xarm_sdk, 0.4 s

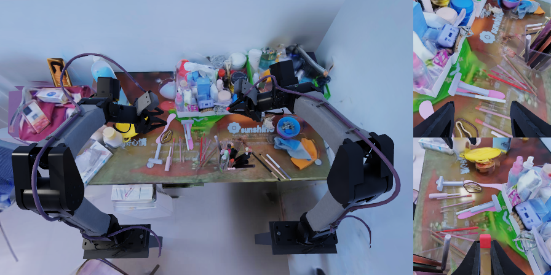R 377 -81 204, 11 84 -53, 99 -16 -4, 8. L 368 159 168, 18 -83 -53, -94 -30 15, 46. Camera -23 13 854, 42 -1 -91, -2 -100 0
right.set_servo_cartesian([377.0, -81.5, 204.3, -175.5, -58.1, 76.9])
right.set_gripper_position(76)
left.set_servo_cartesian([368.5, 158.5, 168.4, 164.6, -56.4, -59.2])
left.set_gripper_position(433)

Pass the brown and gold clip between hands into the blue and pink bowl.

right.set_servo_cartesian([375.3, -153.8, 189.4, -176.5, -43.1, 74.0])
right.set_gripper_position(0)
left.set_servo_cartesian([368.7, 171.9, 148.4, 169.9, -43.8, -53.6])
left.set_gripper_position(446)
